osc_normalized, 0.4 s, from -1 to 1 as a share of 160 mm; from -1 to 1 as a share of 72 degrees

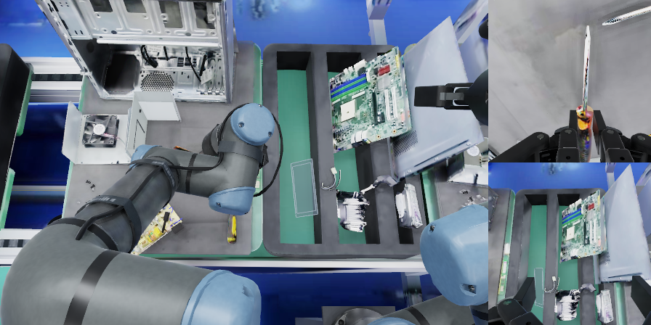R 373 -288 435, 48 1 -88, 0 -100 -2, 88. L 420 122 48, 13 38 -92, -95 32 0, 17. Camera 73 22 985, 34 0 -94, 0 -100 0

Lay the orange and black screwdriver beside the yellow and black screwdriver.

[0.000, 0.000, 0.000, 0.000, 0.000, 0.000, -1.00, -0.002, -0.121, 0.097, 0.000, 0.000, 0.000, 1.00]
